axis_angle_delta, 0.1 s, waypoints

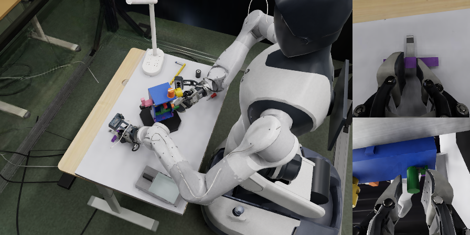R 384 15 123, 54 84 -1, -13 7 -99, 27. L 603 181 27, 85 -10 -52, -12 -99 0, 14. Camera 110 743 1244, 19 -51 -84, -94 -35 0

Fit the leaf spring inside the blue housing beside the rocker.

right position: 0.0 0.0 0.1; rotation: -0.04 0.12 -0.99 0.7; gripper: 2.9
left position: 0.0 0.0 1.8; rotation: -0.30 -0.61 -0.73 0.3; gripper: 0.0
